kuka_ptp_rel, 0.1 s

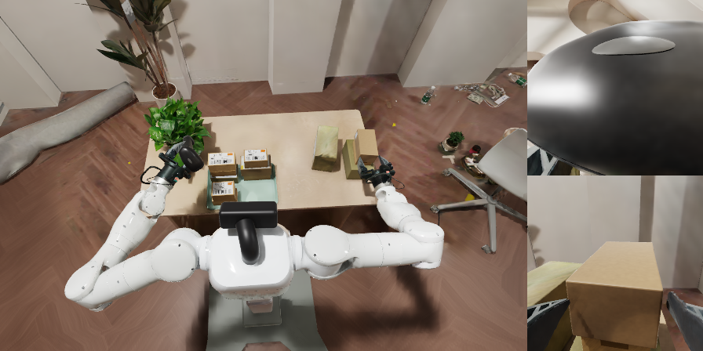R joints -13 -2 -32 -82 96 -37 14, 482 -504 181, 98 12 -17, 12 -99 -4, 81. L joints 140 -25 -120 -123 -8 -16 7, 442 267 345, 89 -46 7, -22 -54 -81, 50. Camera -199 -46 1256, 49 1 -87, 0 -100 -2

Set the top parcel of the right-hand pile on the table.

R: PTP_REL {A1 0.00, A2 -0.01, A3 -0.02, A4 -0.56, A5 -0.38, A6 -0.07, A7 -0.63}
R: GRIP(82.0)
L: GRIP(4.6)
